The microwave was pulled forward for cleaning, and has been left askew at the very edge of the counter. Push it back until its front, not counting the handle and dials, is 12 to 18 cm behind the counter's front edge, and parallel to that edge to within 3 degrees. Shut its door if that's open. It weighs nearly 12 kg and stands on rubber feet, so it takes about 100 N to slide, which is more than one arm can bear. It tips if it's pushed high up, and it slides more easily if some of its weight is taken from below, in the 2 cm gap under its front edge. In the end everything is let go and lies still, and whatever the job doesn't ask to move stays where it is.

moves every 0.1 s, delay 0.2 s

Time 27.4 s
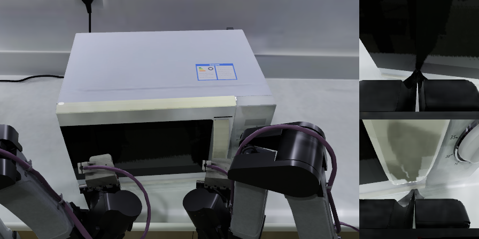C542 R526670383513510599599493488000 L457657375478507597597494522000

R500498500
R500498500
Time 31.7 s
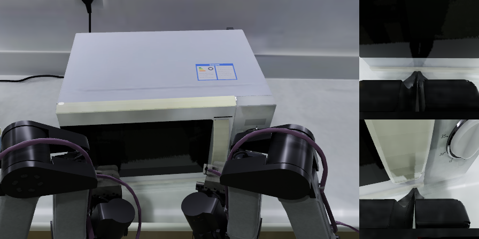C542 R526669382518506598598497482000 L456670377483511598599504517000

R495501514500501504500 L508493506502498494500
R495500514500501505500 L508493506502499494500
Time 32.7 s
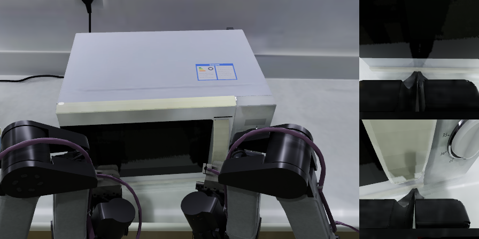C542 R526670382519506598598496482000 L456670377483511598599504517000

R494503498499497497500 L508493506502499494500
R496509496498496495500 L508493506502498494500
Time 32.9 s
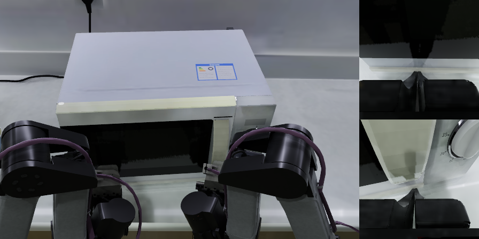C542 R526670382519506598598496481000 L456670377483511598599504517000

R498514494497495493500 L508494506502498494500
R501517496496496493500 L508493506502499494500
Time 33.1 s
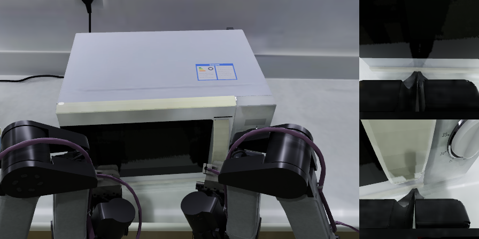C542 R526670382519506598598496482000 L456670377483511598599504517000

R503520497495496492500 L508493506502499494500
R503520498495496493500 L508494506502499494500
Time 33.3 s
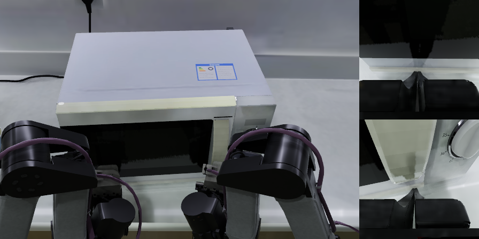C542 R526669382519505598598497481000 L456670377483511598599504517000

R502520499495497493500 L508494506502498494500
R502519501495497494500 L508494506502498494500
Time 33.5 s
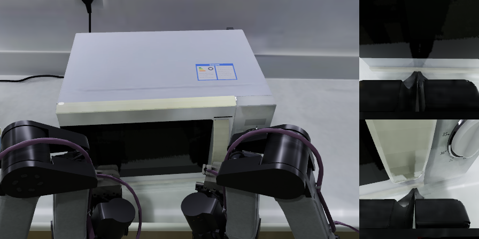C542 R526670382519505598598496481000 L456670377483511598599504517000

R501518503496497496500 L508493506502499494500
R500518504496497496500 L508493506502499494500
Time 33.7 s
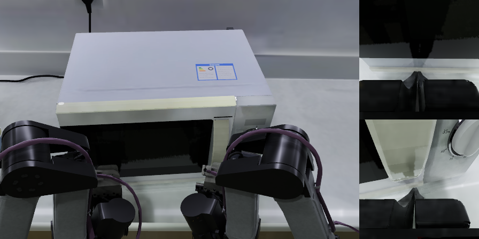C542 R526671382519506598598495481000 L456670377483511598599504517000

R499519505495496495500 L508493506502498494500
R498515505496496497500 L508494506502498494500
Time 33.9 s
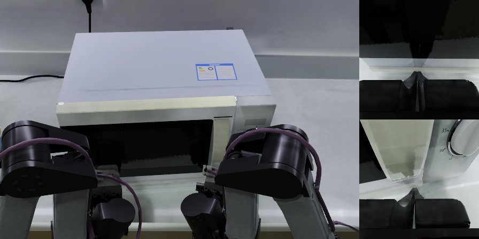C542 R527671382520506598598496480000 L456670377483511598599504517000

R496511506497497498500 L508493506502499494500
R495506506498498500500 L508493506502498494500
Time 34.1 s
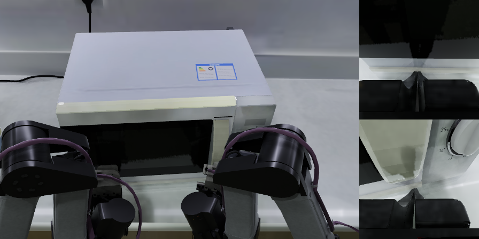C542 R527671383521506598598497480000 L456670377483511598599504517000

R495501508500499502500 L508493506502498494500
R495500508 L508493506502498494500
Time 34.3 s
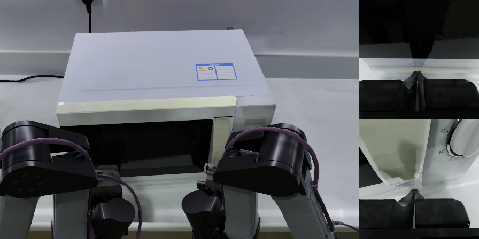C542 R527671383521506598598497479000 L456670377483511598599504517000

R495501507 L508493506502499494500
R495501507 L508493506502499494500
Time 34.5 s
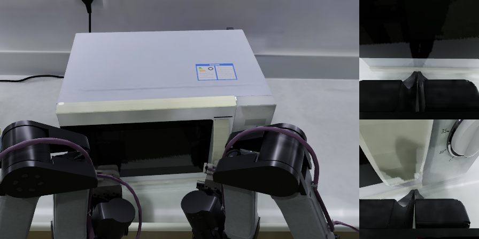C542 R527671384521506598598496479000 L456670377483511598599504517000

R495501507500499503500 L508493506502499494500
R495501507500499503500 L508493506502498494500
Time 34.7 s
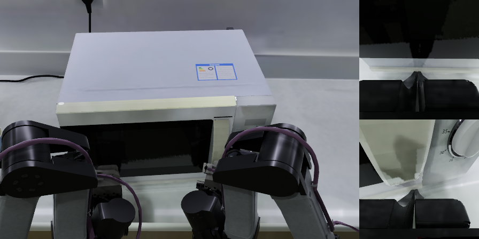C542 R527671384521506598598496479000 L456670377483511598599504517000

R495501507500499503500 L508494506502499494500
R495501507500499503500 L508493506502499494500
R495501507500499503500 L508494506502499494500
R496493512503501509500 L506486509505494489500
R497484517505504515500 L505477512508489484500
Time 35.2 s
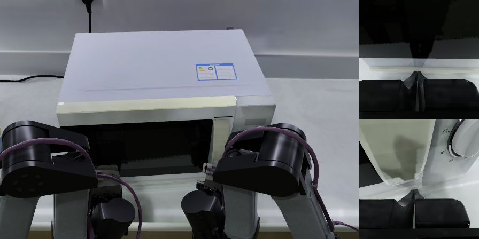C542 R527671384521506598598496479000 L456670377483511598599504517000

R496474519508506519500 L506469514510487481500
R495465522510509523500 L506461517512485477500
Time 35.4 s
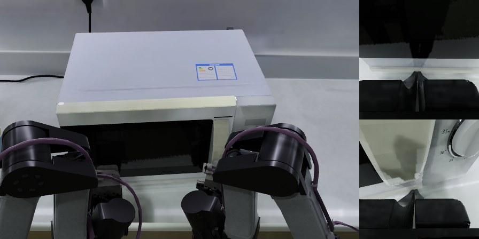C542 R527671384521506598598496480000 L456670377483511598598504517000

R495461523511510524500 L506458518513484476500
R495457524513511525500 L506455521514483474500
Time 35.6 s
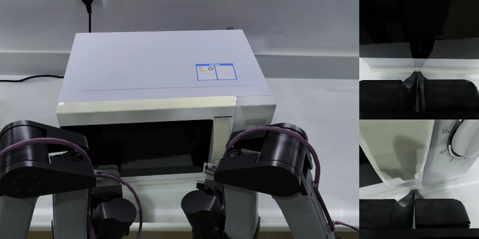C542 R527671384520507598598496480000 L456670377482511598598504517000

R495458525513511525500 L507456523514482474500
R496460525513512524500 L507457526514482474500
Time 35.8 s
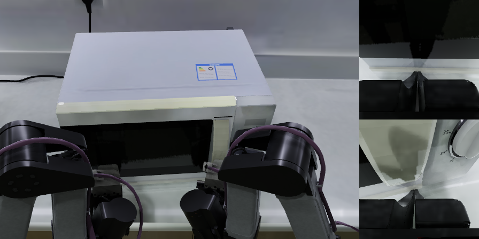C542 R527671384520507598598495480000 L456670377482511598598504517000

R495461527513512525500 L508456528515482473500
R495461528513512524500 L509455529515481473500
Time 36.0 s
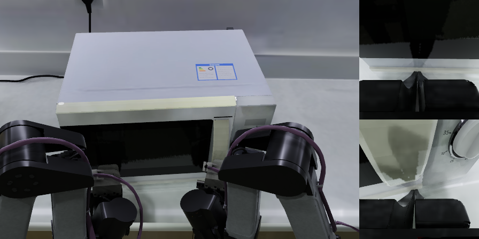C542 R527671384520507598598495481000 L456670377482512598598504517000

R495462529513512524500 L509454529515481473500
R496463529513513523500 L509451531516480470500
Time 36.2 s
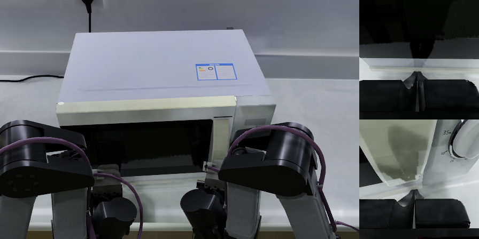C542 R527671384519508598598495481000 L456670378482511598598504518000

R496464530513513523500 L511452529515481472500
R497465531513514523500 L511453530515482472500
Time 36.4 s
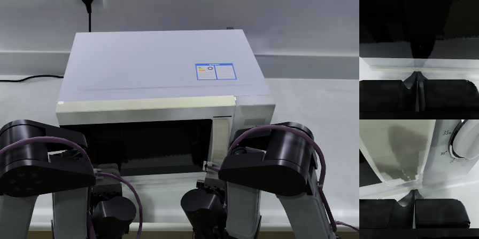C542 R527671384518508598598495482000 L456670378481511598598504518000

R498466531513515523500 L513453529516483471500
R497465531513515522500 L512449532517482469500
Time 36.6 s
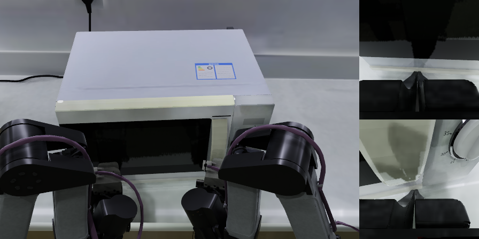C542 R526671384518508598598495483000 L455670379480511597598505520000

R497465532513515522500 L513450530516483471500
R498466532513516521500 L514451530516483470500
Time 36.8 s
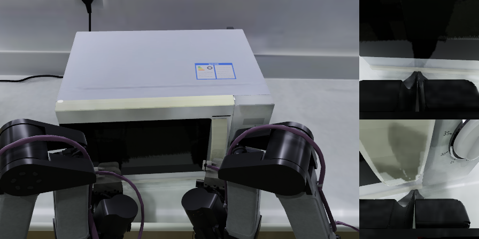C542 R526671384517508598598496483000 L455670379480511597598505520000

R497465532513516521500 L514447533517481468500
R497464532513516521500 L516448531516483470500
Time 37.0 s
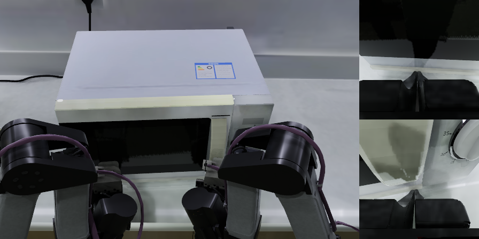C542 R526671385517508598598496483000 L455670379479511597598505520000

R497463532513517520500 L516447531516483469500
R497462531513517520500 L516447531516484468500
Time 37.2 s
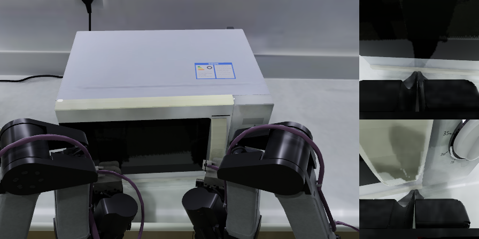C542 R526671385517508598598495483000 L455670379478511597597506521000

R496461531513517520500 L515443534517483466500
R496460531513517520500 L517444532517484468500
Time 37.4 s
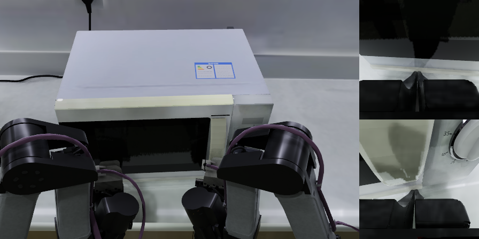C542 R526671385517508598598495483000 L455670380478511597597506522000

R496461532513517521500 L517443532517484468500
R497462532514517521500 L517443532518484468500
